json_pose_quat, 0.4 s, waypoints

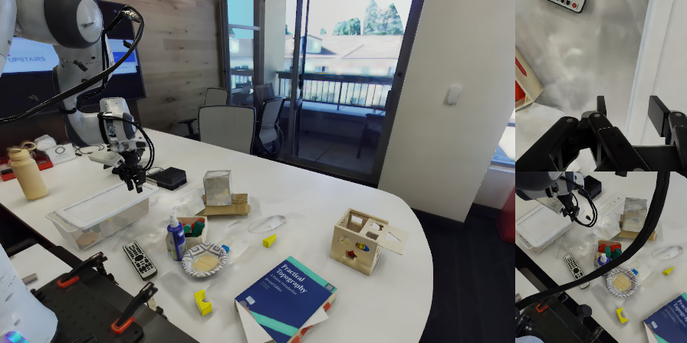R 492 315 186, 0 -1 -100, -7 100 -1, 45. Camera -12 -520 669, 78 44 -43, 49 -87 0
{"arm": {"position": [0.492, 0.315, 0.186], "rotation": [0.001, 0.034, -0.999, 0.007], "gripper": 0.045}}

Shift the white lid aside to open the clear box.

{"arm": {"position": [0.448, 0.344, 0.155], "rotation": [-0.001, -0.022, -1.000, 0.000], "gripper": 0.050}}
